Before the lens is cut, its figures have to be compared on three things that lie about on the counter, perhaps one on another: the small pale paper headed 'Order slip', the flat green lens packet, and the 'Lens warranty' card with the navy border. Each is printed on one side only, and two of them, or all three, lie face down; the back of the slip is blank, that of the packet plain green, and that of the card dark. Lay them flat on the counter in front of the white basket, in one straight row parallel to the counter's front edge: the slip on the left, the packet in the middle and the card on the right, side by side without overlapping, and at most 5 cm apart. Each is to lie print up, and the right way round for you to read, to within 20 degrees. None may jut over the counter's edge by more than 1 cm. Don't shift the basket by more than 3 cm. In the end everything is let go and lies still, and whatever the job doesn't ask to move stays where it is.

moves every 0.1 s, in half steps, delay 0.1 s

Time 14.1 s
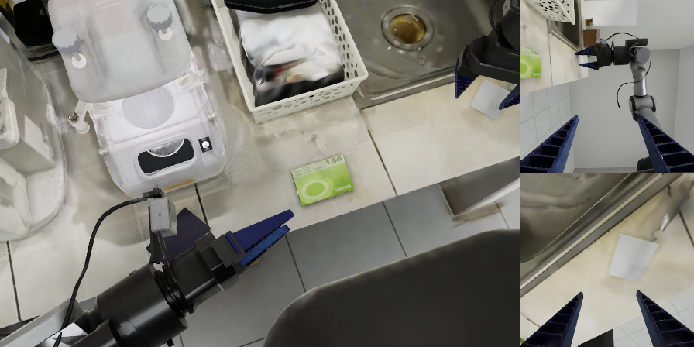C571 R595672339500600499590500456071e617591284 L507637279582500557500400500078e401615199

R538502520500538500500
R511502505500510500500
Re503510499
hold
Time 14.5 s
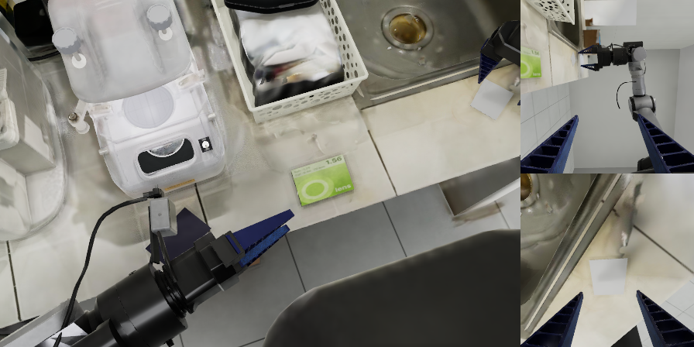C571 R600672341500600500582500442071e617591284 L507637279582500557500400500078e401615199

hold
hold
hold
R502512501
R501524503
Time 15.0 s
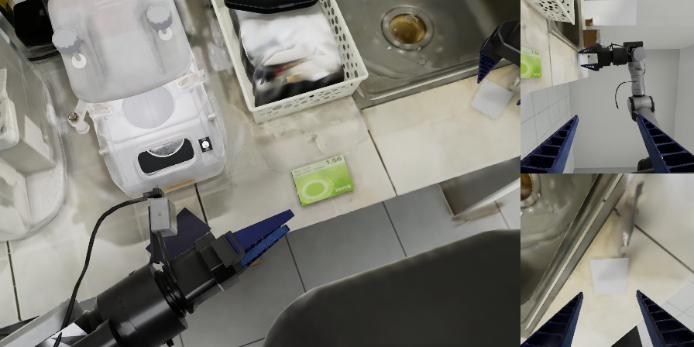C571 R599673341500600500582500443071e617593284 L507637279582500557500400500078e401615199

R503532503500498500500
R506536502
R506528502
R504520501500498500500
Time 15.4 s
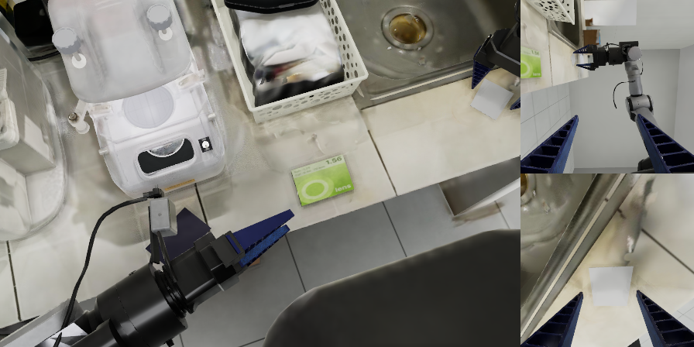C571 R600679341499600499583500444071e616595284 L507637279582500557500400500078e401615199

R502508501
R503504499
R503504499
R502504501
R502504501
R503504499
R503504499
R503504499
R503504499
R503504499
R503504499
R503504499
R502504501
R503502499
R503500499
R503500499500502500494
R502502501500502500494
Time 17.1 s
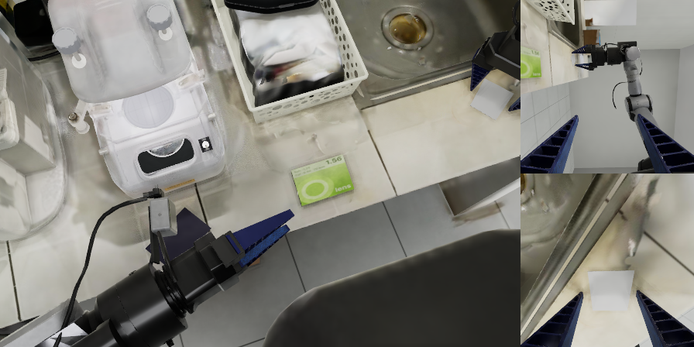C571 R600680342499600500583500444068e616596284 L507637279582500557500400500078e401615199

R500502500500500500488
R500500500500500500488
R498500499500500500488
R500500500500500500488
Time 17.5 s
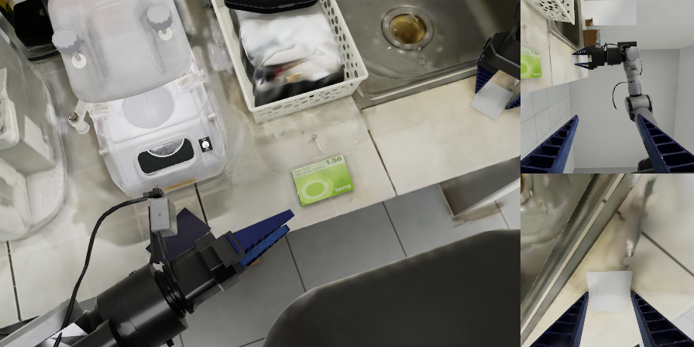C571 R600680342500600500583500444052e616596284 L507637279582500557500400500078e401615199

R500500500500500500488
R500500500500500500488
R500500500500500500494
R500482500500500500494 L497500529500500500495
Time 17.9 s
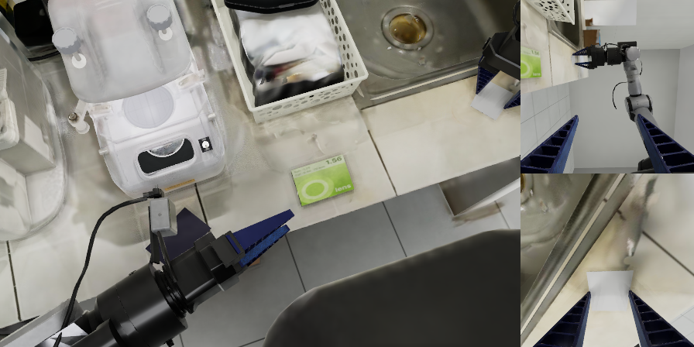C571 R600680342500600500583500444051e616595284 L507637279582500557500400500078e401615201

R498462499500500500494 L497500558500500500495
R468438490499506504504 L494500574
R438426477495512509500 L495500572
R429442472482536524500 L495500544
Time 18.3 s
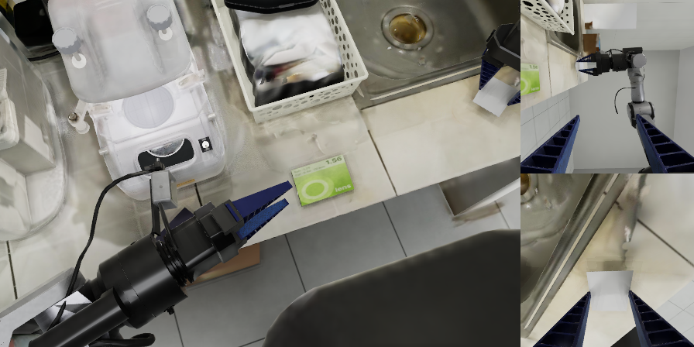C571 R594669338497600497580501440046e616593284 L507637291582500557500400500074e402615208

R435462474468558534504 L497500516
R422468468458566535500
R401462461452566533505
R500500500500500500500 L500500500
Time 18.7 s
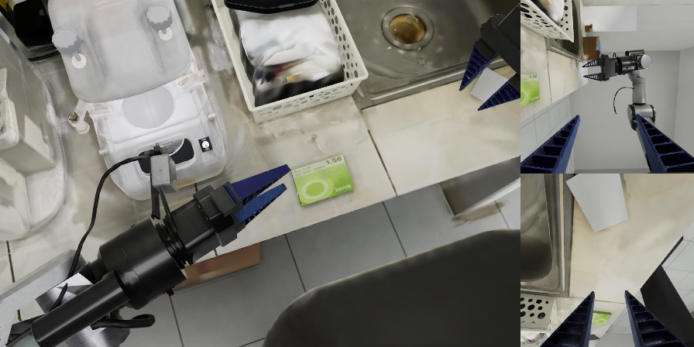C571 R576661331467591477546494411040e614593286 L507637293582500557500400500074e402615211

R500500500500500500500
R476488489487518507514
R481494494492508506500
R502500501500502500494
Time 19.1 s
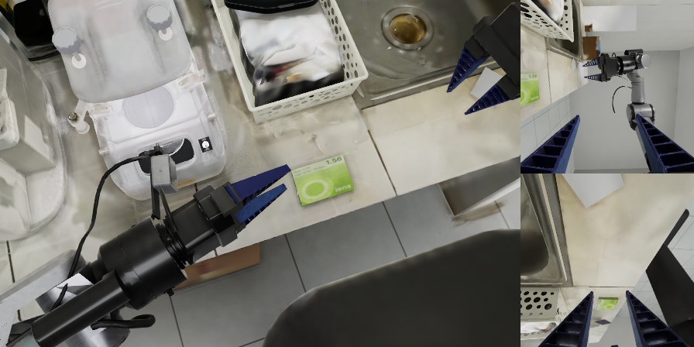C571 R576662330467591476546494411051e613594287 L507637293582500557500400500074e402615211

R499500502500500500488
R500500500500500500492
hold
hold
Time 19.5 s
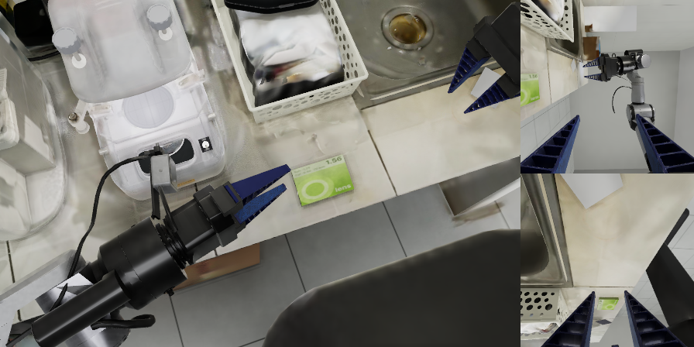C571 R576662330467591476546494411039e613594287 L507637293582500557500400500074e402615211

hold
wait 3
R512504510499514491540
R524510518496530484540
R542518528498550474529
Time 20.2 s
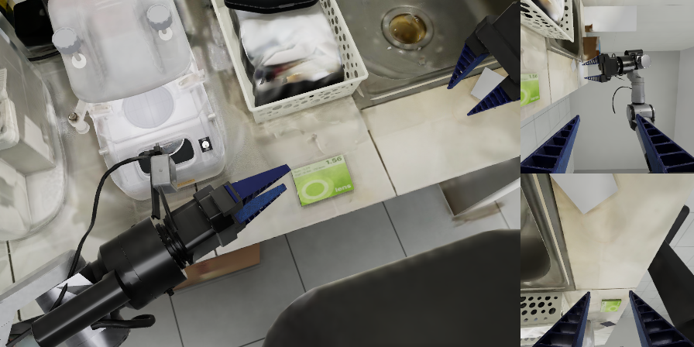C571 R579663333470593480529489405075e614593286 L507637293582500557500400500074e402615211

R554524535498566466510
R562528536499572464500
R562528538502576465500
R562528538506576468500
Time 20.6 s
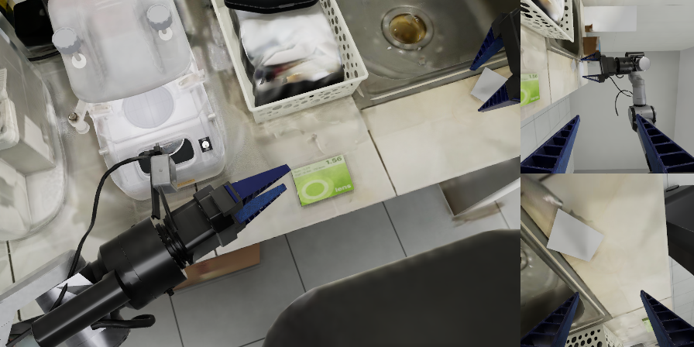C571 R590668340485598491478488403081e617591284 L507637293582500557500400500074e402615211

R558526535508574473500
R546522527508556480500
R534516519507540485500
R516508509502520492500
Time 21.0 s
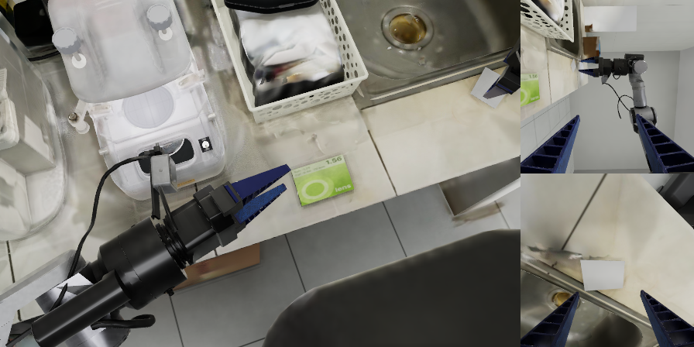C571 R600672347499600500437499423081e619590282 L507637293582500557500400500074e402615211

R506502502
hold
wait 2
R503512499500494500495
R505524497500490500495
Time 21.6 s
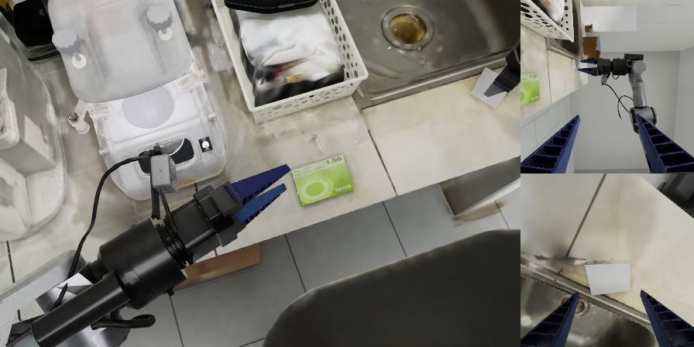C571 R601673347500600500438500422080e619591282 L507637293582500557500400500074e402615211

R506534495500492500500
R505538497
R504528499
R503518499
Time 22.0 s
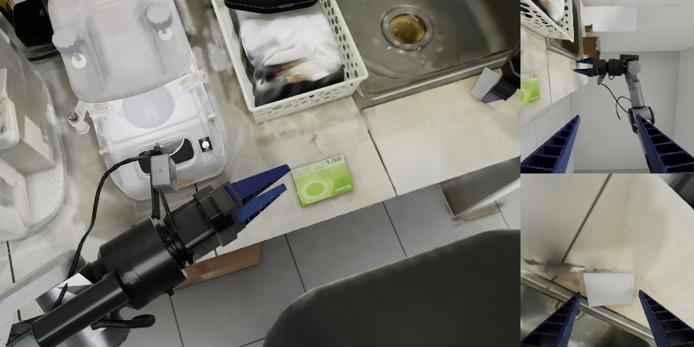C571 R601679346500600500440500420077e619593282 L507637293582500557500400500074e402615211

R502508501
R503504499
hold
hold
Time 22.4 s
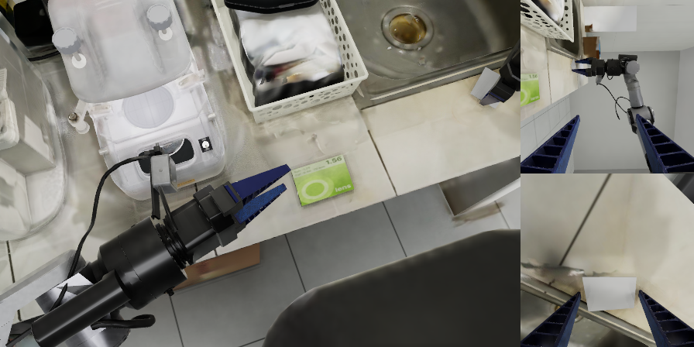C571 R601680347500600500440500420077e618593282 L507637293582500557500400500074e402615211

R501502498500498500494
R501502498500498500494
R501502498500500500488
R500502500500500500488
R500502500500500500488
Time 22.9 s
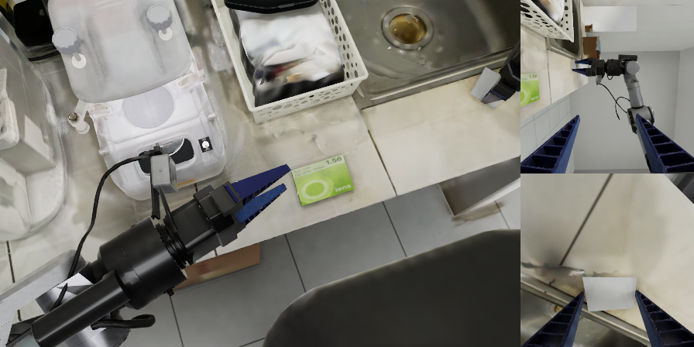C571 R602680347499600501441500419063e618593282 L507637293582500557500400500074e402615211

R500502500500500500488
R500502500500500500494
R500502500500500500494
R501498498500500500494
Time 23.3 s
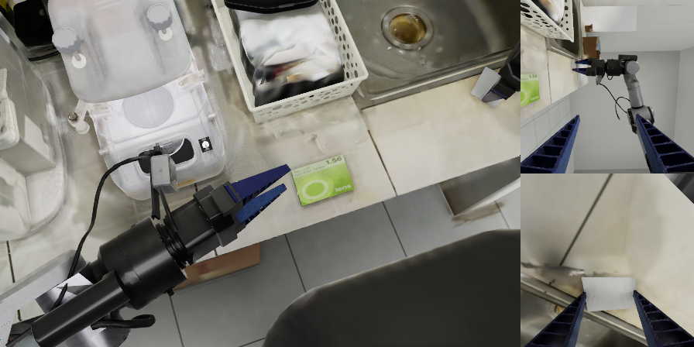C571 R602680347499600501441500419063e619593282 L507637293582500557500400500074e402615211

R501494498500500500504
R500484500
R500476500
R497480503
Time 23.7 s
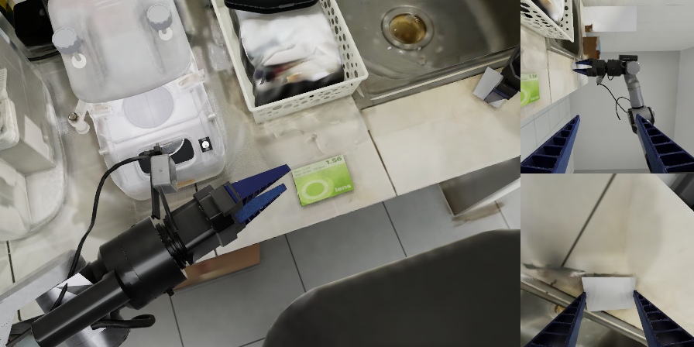C571 R602677346500600500441500419063e619592282 L507637293582500557500400500074e402615211

R497492501
R497496501
R497498501
hold
R497498501
R496498501
R496498501
R498498499
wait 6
R498478499
R496456499 L499502502
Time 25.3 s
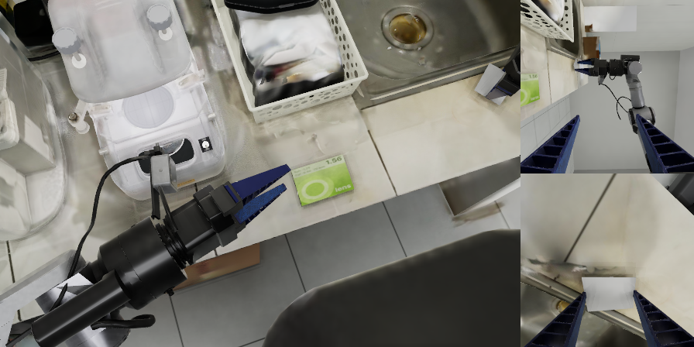C571 R602674346500600500441500419063e619590282 L507637293582500557500400500074e402615211

R462436486496502507500
R430432468489504515500
R407442457475506534500
R398456450464512550500
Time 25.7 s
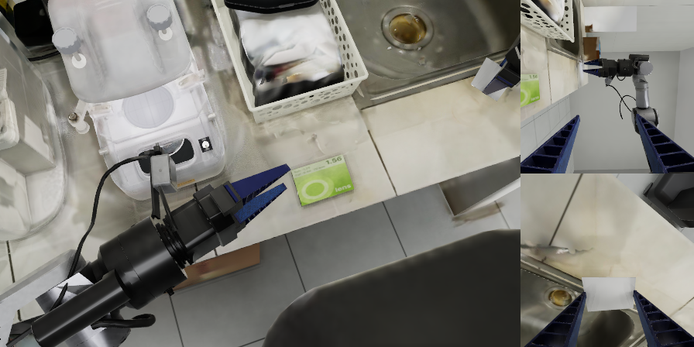C571 R586662338481597486439478424063e618589283 L507637293582500557500400500074e402615211

R391464447461516551500
R387462446462514547500
R382464441461510545500
R383466439459510544500
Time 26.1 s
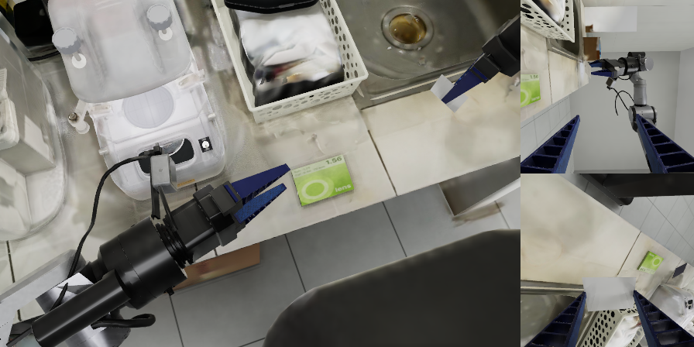C571 R565655328451581467446442439063e615594285 L507637293582500557500400500074e402615211

R383464439459508544500
R385464439457508543500
R383464437457506543500
R383466437458506541500
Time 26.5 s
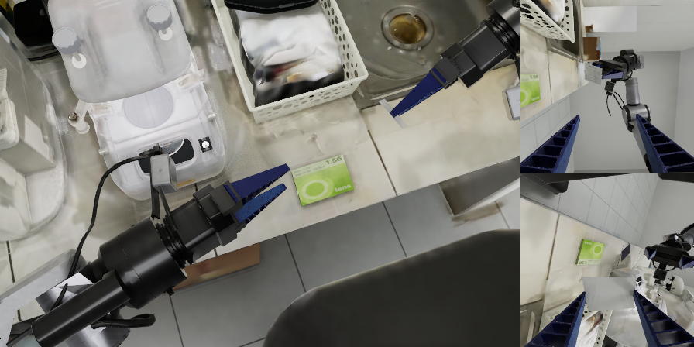C571 R540646315427548451467413465063e612604286 L507637293582500557500400500074e402615211

R383466437456504541500
R383464437456502541500
R403472447464500535500
R423476457471500527500
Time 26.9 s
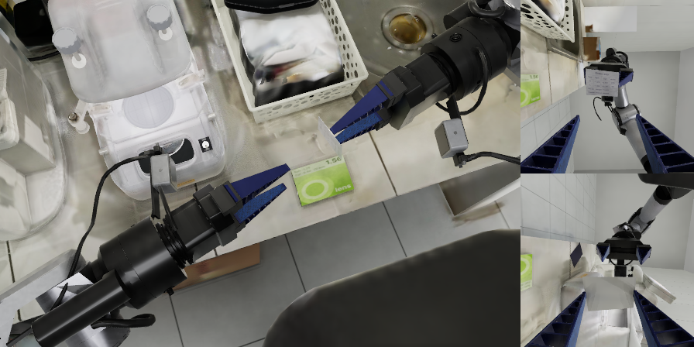C571 R515638302418506444496400496063e607616284 L507637293582500557500400500074e402615211

R460488479483500514500
R488498490496498505500
hold
hold
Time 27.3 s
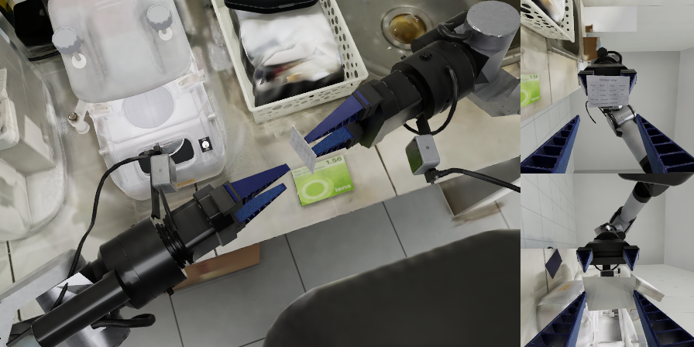C571 R512637300418500443500400500063e605621283 L507637293582500557500400500074e402615211

hold
L500496500483500488500
L499492502464500474500
L499488504438500458500
L500488506420500446500
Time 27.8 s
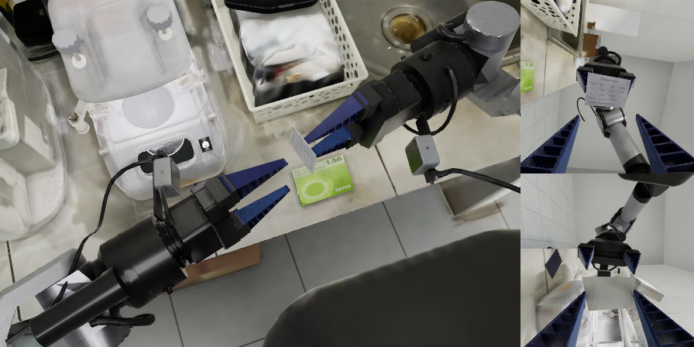C571 R512637300418500443500400500063e605621283 L507636294582500557481406528074e402614213

L500488506417500443500
L500490508416500441500
L500492513416502441500
L500494515415502442500
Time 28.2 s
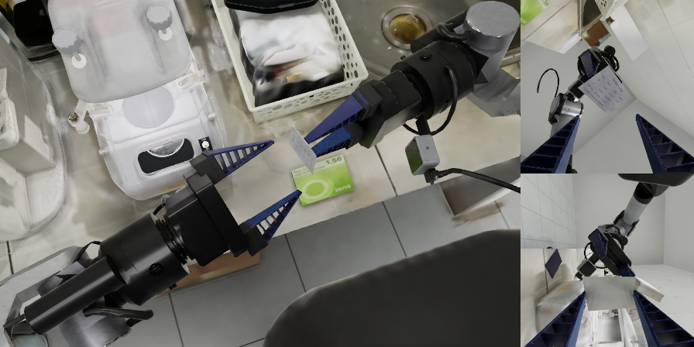C571 R512637300418500443500400500063e605621283 L507633296582500557447466577074e402610217

L502498515434500457500
L505498512451500468500e504504508
L522500517476500482500
L532500525
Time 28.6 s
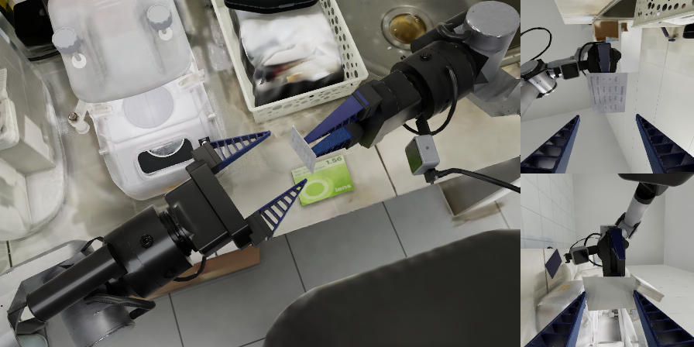C571 R512637300418500443500400500063e605621283 L509633299583500556444500583074e403610221

L529502521
L519500519
L508502509497500501494
L501502503499500502494
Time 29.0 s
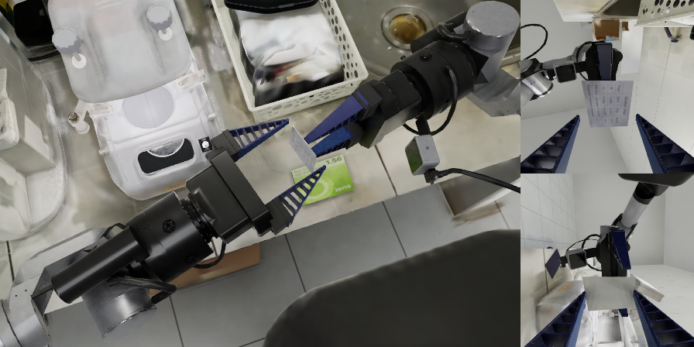C571 R512637300418500443500400500063e605621283 L513633302583500556444500583072e405615223

L497502501500500500488
L500500500500500500488
L500500500500500500488
L500500500500498500488
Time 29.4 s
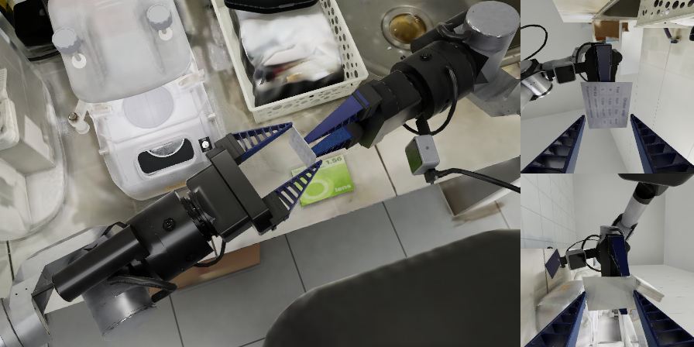C571 R512637300418500443500400500063e605621283 L513633302583500556444500583057e406615224

L500500500500500500488
L501502498498500499488
L500502500499500502489
L498500499500500500494
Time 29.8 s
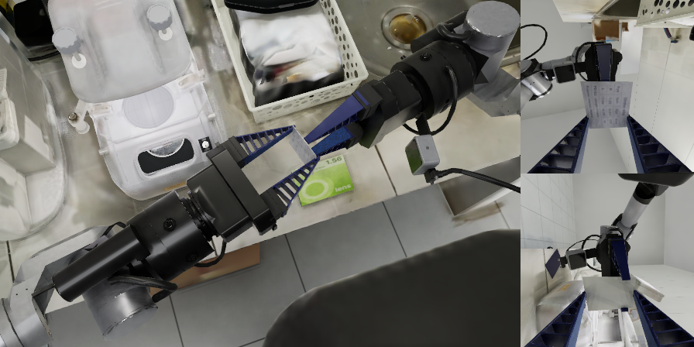C571 R512637300418500443500400500063e605621283 L513633302582500557443500582049e406615224

L500500500500500500494
L500502500500500500494
R500500500500500500519 L500502500500500500504
R500500500500500500519
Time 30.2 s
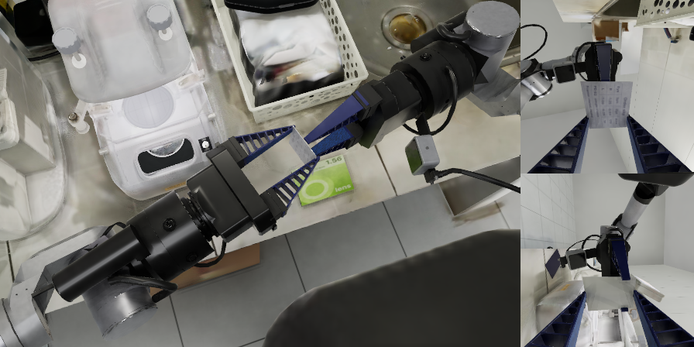C571 R512637300418500443500400500068e605621283 L513633302582500557443500582049e406615224

R499500502500502500513
hold
hold
hold
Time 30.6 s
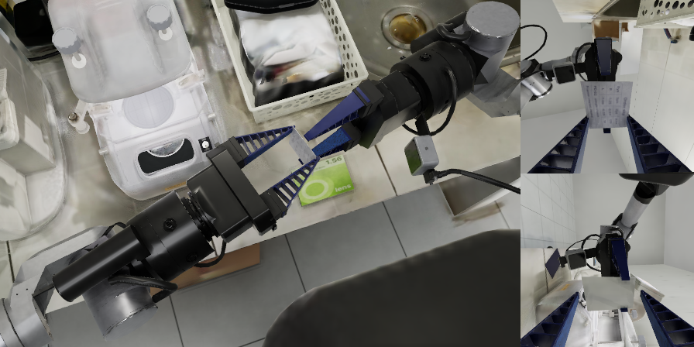C571 R512637300417500444500400500081e605621283 L513633302582500557443500582049e406615224

hold
R514500509
R526500516
R550500493 L496512499493500515500
R570498463 L494524498487500529500
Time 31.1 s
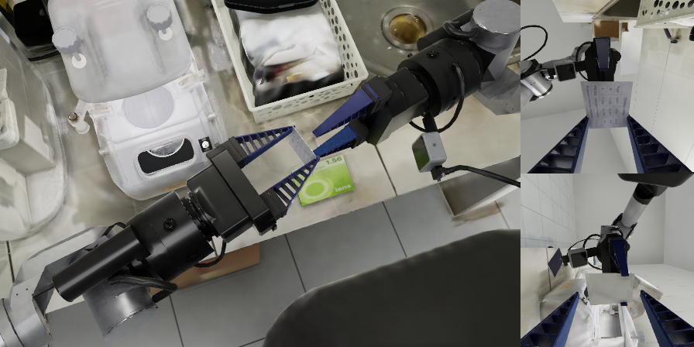C571 R517637301417500444500400500081e609619281 L513635302582505557443499582049e406615223

R567502431 L493534496480502546500
R554500414 L492546493473504559500
R534500429 L487550496471504566500
R524500451 L484550497471506568500
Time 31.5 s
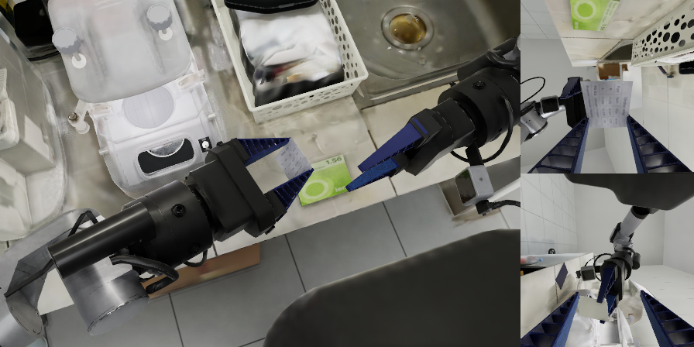C571 R529637286417500444500400500081e620616272 L510647301570553548448492585049e408613229

R509498478e513506479 L489544496471510566500
R502500492e501514490 L489550496469510566500e561454613
L488546498469512566500e582458613
L489544496466512563500
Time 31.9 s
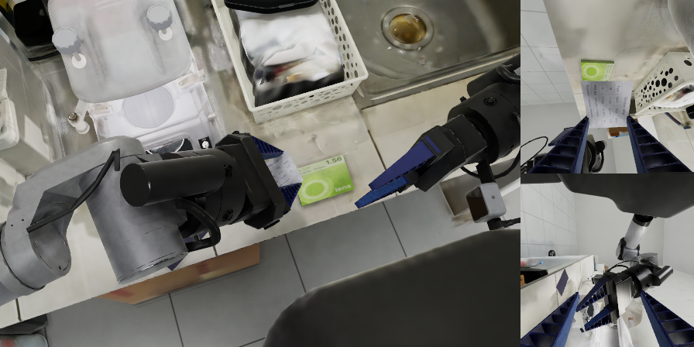C571 R530637285417500444500400500081e623615269 L508657300544585529458491590049e419605246

L487540502466512563500
L487540502463512564500
L487558502471510547500
L485578502480504530500
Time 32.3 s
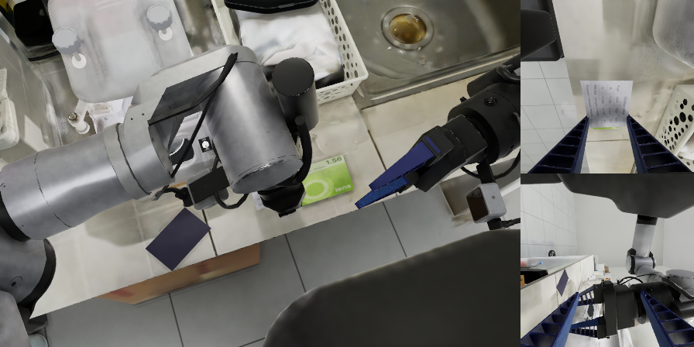C571 R530637284417500444500400500081e623615269 L507666299507600505470497595049e439598263

L482574497489500515500
L493556496496500505500
L498532499
L499518496
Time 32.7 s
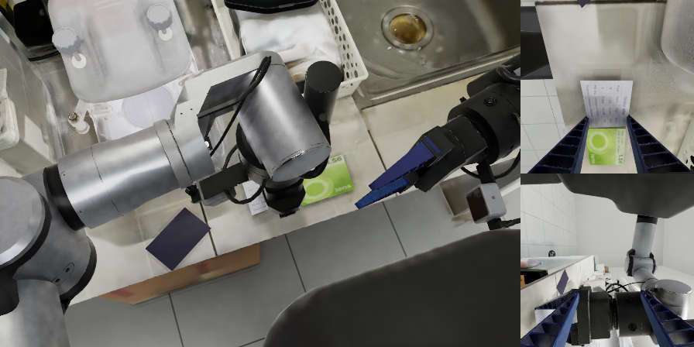C571 R530637284417500444500400500081e623616269 L505678299500600500470500595049e447601265

Re497512497 L500508500
Re497512495 L499506497
hold
hold
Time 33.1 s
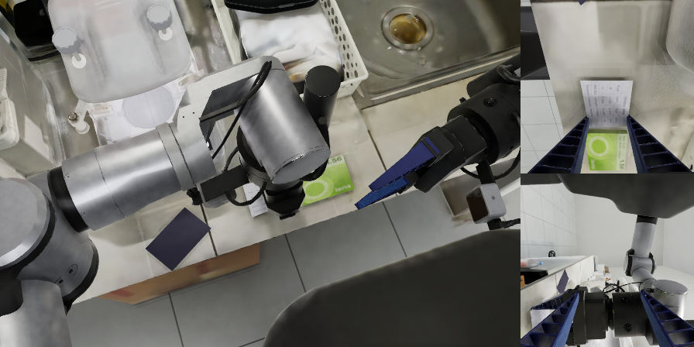C571 R530637284417500444500400500081e623617268 L505679299500600500470500595049e447602265

hold
hold
L500502500500500500517
L500502500500500500517
L500500500500500500512
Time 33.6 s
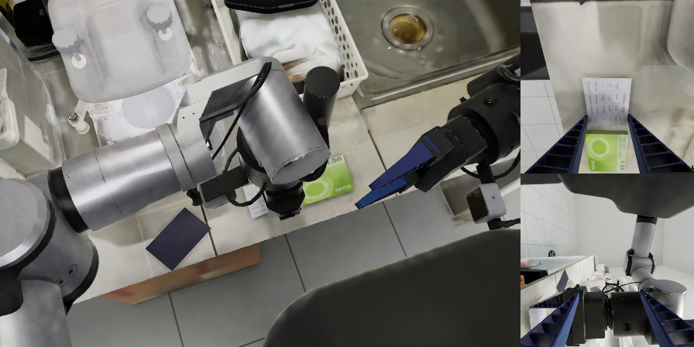C571 R530637284417500444500400500081e623617268 L505679299500600500470500595063e447602265

hold
hold
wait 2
L500484500
L501466498
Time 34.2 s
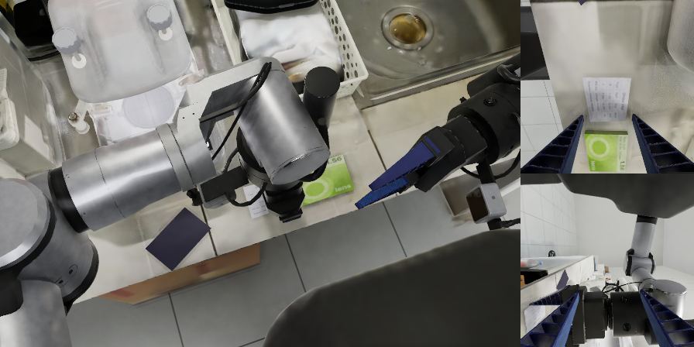C571 R530637284417500444500400500081e623617268 L505679299500600500470500595065e445602264

L496454474506484494508
L491452447512468489508
L458478433514462483505
L429498430515458479500
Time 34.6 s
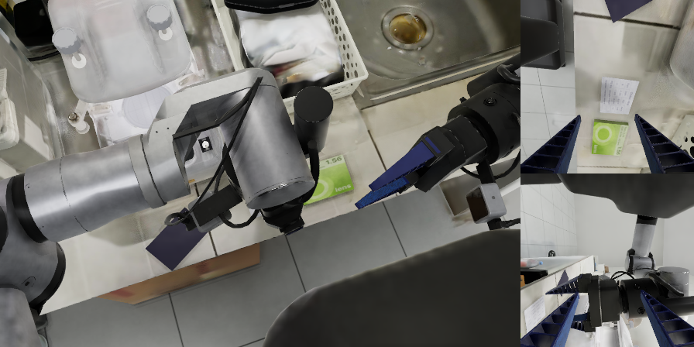C571 R530637284417500444500400500081e623617268 L501670291507599508451496587072e433600258

L398510445510464482500
L394506463507474483500e386518387
L386504482506476487500e402510382
L392504483506478487500
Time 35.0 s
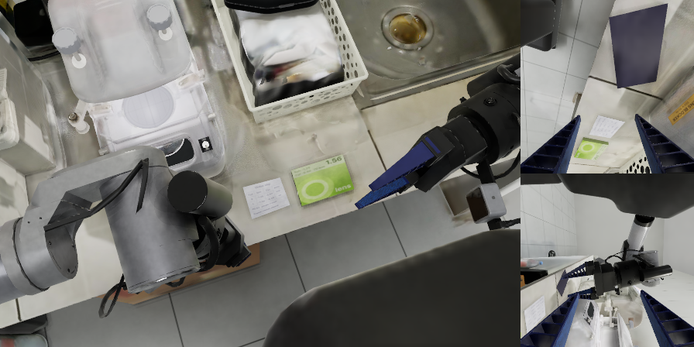C571 R530637284417500444500400500081e623617268 L476672284516597518430498572072e409601237

L418502489505482491500
L442504491502488494500
L476500497499494496500
L490500497
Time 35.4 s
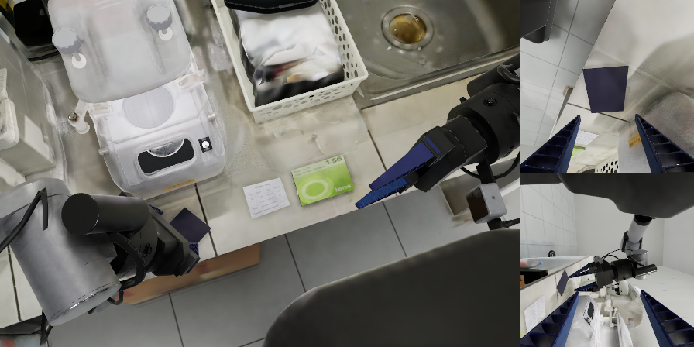C571 R530637284417500444500400500081e623617268 L466672282518596520425500566072e401599224

hold
hold
hold
L501512496
L500524494
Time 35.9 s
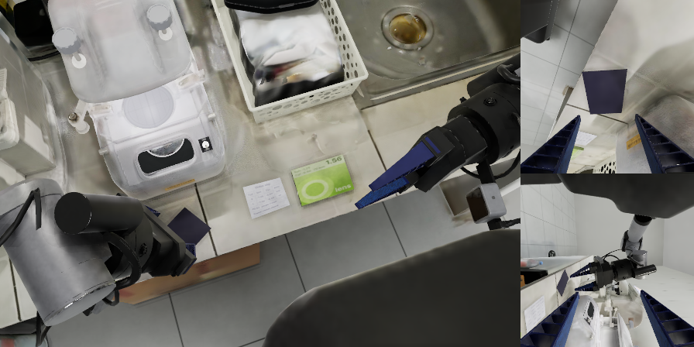C571 R530637284417500444500400500081e623617268 L465673282518596521425500566072e401599223

L500536492500502500500
L500538492
L500530494
L501518498
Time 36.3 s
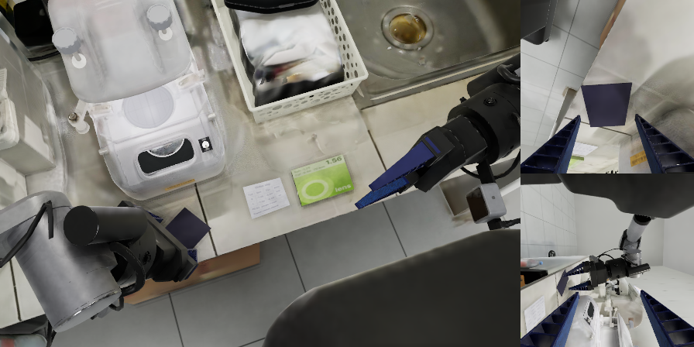C571 R530637284417500444500400500081e623617268 L466679281518596520425500566072e401602222

L500508500
hold
hold
hold
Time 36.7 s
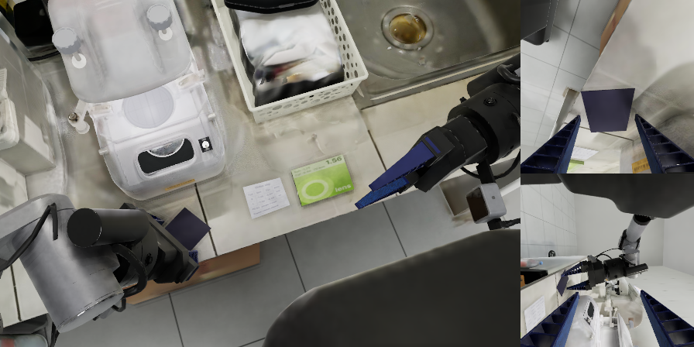C571 R530637284417500444500400500081e623617268 L466680281518596521425500567072e401602222

L500502500
L500504500
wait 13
L498502499500500500494
L498502499500500500494
L499502497500500500488
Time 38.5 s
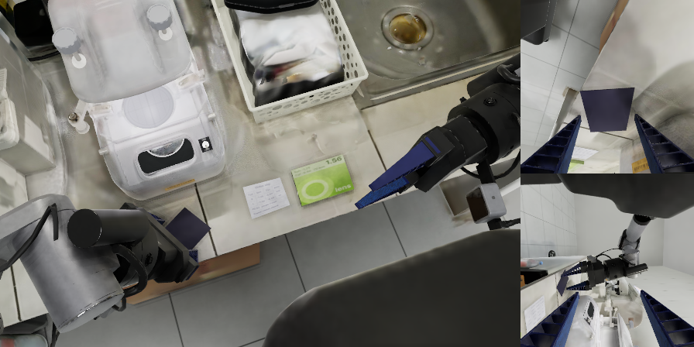C571 R530637284417500444500400500081e623617268 L466680281519596521426500567066e401602222

L498502499499500502488
L496502499499500502488
L496502499497500501488
L496502499497498501488
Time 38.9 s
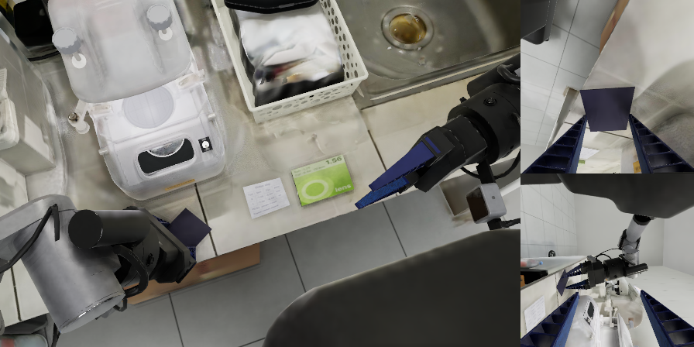C571 R530637284417500444500400500081e623617268 L466680281519596521426500567055e401603222

L496502499499498502488
L496502499499500502494
L497502497500500500494
L497502497500500500494
